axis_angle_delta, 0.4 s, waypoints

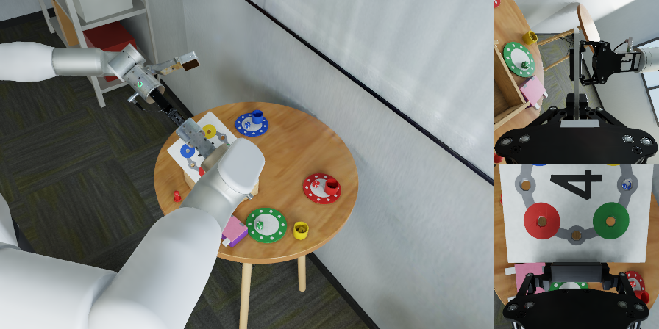R 510 -96 184, 31 53 -79, 90 10 42, 50. L 475 48 223, 22 -94 -28, -37 -34 86, 4. Camera 223 -614 911, 35 56 -75, 86 -51 2

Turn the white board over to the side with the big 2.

right position: 0.1 0.0 -0.1; rotation: 0.85 0.07 0.52 0.1; gripper: 6.6
left position: 0.0 0.1 0.0; rotation: -0.78 -0.16 -0.60 0.1; gripper: 0.0
